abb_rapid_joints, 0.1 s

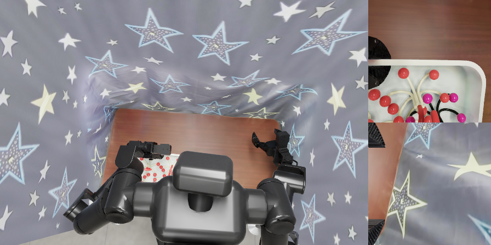R joints 32 -12 -23 -130 -7 40 29, 372 -345 200, 79 19 -58, 23 -97 0, 105. L joints 24 40 -17 -134 -44 33 -73, 230 177 132, 6 -33 -94, -100 2 -7, 6. Camera 3 49 1396, 31 1 -95, 6 -100 1
T_ROB_R: MoveAbsJ [31.8,-12.3,-23.0,-130.0,-7.3,39.5,29.3], vmax, fine, tool0;
T_ROB_R: g_MoveTo 105.2;
T_ROB_L: MoveAbsJ [24.3,40.1,-17.0,-133.7,-44.3,32.8,-72.8], vmax, fine, tool0;
T_ROB_L: g_MoveTo 6.4;

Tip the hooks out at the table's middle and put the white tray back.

T_ROB_L: MoveAbsJ [20.8,37.1,-23.7,-135.2,-50.7,35.3,-73.5], vmax, fine, tool0;
T_ROB_L: g_MoveTo 0.0;
